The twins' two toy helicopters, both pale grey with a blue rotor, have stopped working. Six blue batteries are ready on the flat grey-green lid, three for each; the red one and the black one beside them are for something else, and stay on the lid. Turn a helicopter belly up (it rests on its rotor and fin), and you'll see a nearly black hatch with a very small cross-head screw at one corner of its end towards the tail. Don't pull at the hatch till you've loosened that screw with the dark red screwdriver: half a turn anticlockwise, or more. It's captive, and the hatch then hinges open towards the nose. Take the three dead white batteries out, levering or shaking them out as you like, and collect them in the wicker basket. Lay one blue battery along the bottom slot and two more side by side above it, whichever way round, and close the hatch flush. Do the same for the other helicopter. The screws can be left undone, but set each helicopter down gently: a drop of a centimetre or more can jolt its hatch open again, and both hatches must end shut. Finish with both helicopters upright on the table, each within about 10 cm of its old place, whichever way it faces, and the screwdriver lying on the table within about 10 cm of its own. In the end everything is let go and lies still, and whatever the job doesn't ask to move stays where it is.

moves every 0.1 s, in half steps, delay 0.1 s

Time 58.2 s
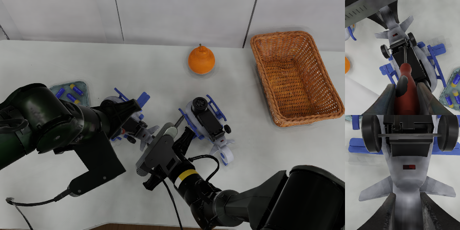C561 R487670326449543574560457567016 L471632316518589542418537457017

R496492502 L498500504489440470490
R496494500 L498500502489436468490
R496494500 L498500504484416459490
R496494502 L500500504480398451490
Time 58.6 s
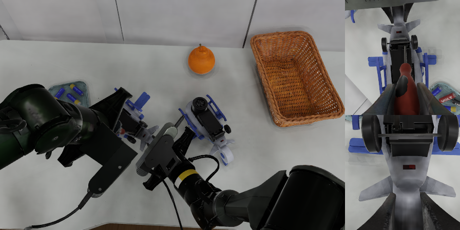C561 R487670326449543574560457567016 L470632316518589542445544429017

R496494500 L500498504476384445490
R496494500 L500498504475378441490
R496494500 L500498504478386447490
R496494500 L500498504480396451490
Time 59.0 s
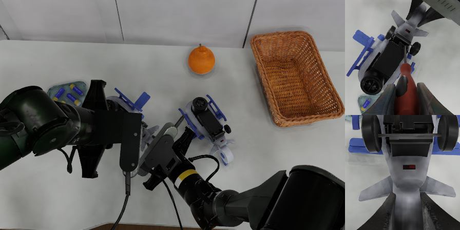C561 R487670326449543574560456567016 L470633316516590540514538409017

R498496500 L500498506482402455490
R498496500 L498498504484404455490
R498496500 L498498504482394451490
R498496500 L498500506480384445490
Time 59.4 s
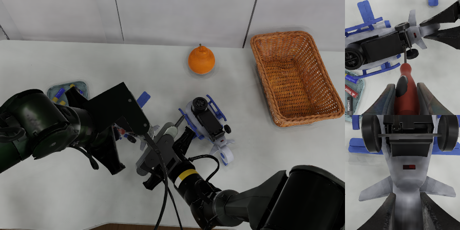C561 R487670326449543574561456567016 L469633315516590540568519429017

L498500506478382445490
L498500506478386447490
L496500506480398453490
L496500506482406459490
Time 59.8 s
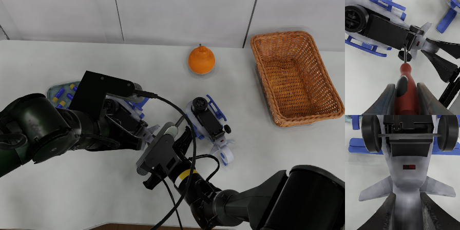C561 R487670326449543575561456566016 L470633315518591538598488485017

L496500506482402457490
L496500506480392453490
L496500508478390453490
L496500508478394455490
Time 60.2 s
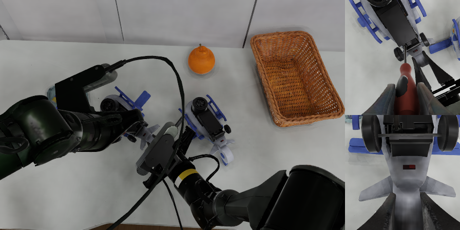C561 R487670326449542575561456566016 L470633314519590539584465542017

L494502508482412463490
L494502506485424469490
L496502506489444478490
L496502506491456484490
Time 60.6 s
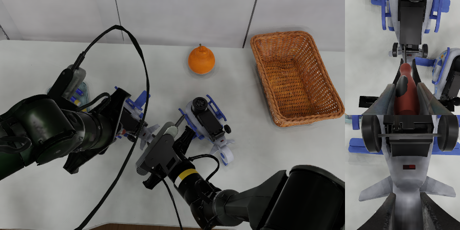C561 R487670326449542575561456566016 L471633314520590539549457575017

L496502506496474492490
L496502506498488498490
L496504506502506506490
L496502506505518514490
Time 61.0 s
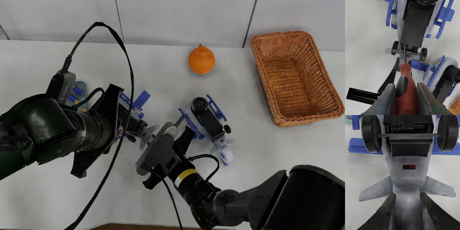C561 R487670326449542575561456566016 L471633314520590539539456581017

L494496502505520514490
L492490498505516512490
L492480494502508508490
L490472492502504506490
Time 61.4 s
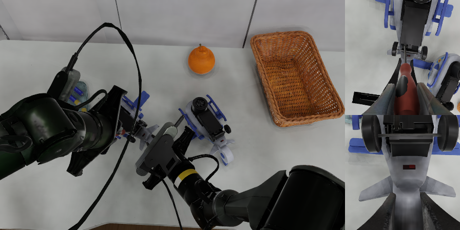C561 R486670326448542574560456567016 L470632314519590538548457577017

L490474494
R506508504 L492482496
R510512504496504496490 L496486500
R510512504496504496490 L496488500
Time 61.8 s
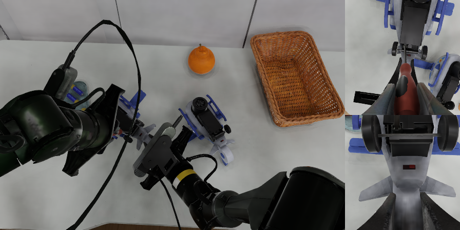C561 R485668326447540574560456567016 L470631313518591538548458577017

R510512504496504496490 L496488500
R510512504496504498490 L496488500
R510512502494504498490 L496490500
R508512500 L498492500
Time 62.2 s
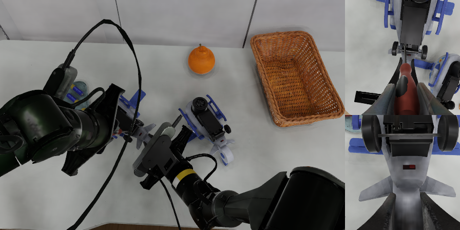C561 R485668326447540575560455567016 L470630313518591538549458576017

R506512500 L498496500
R504510500
R502506500
hold
